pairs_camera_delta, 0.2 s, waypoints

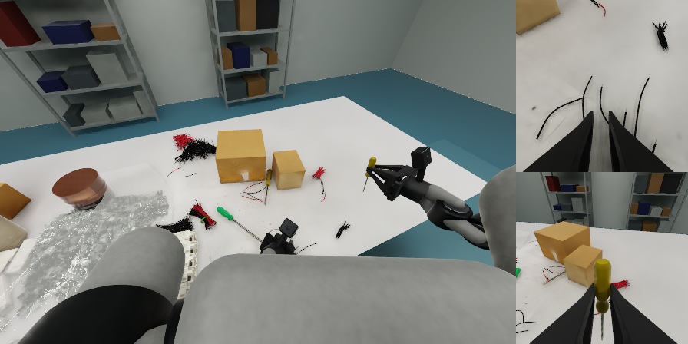R 340 -8 541, -56 -47 68, 83 -40 39, 17. L 102 233 613, 53 -3 85, 75 47 -46, 17. Base. Camera 631, 1 -69 -73

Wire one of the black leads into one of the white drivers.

R: position x=+0 y=+0 z=+0 grip=-17 | L: position x=+1 y=-1 z=+1 rotation rx=+0.1 ry=+0.1 rz=-0.1 grip=+1
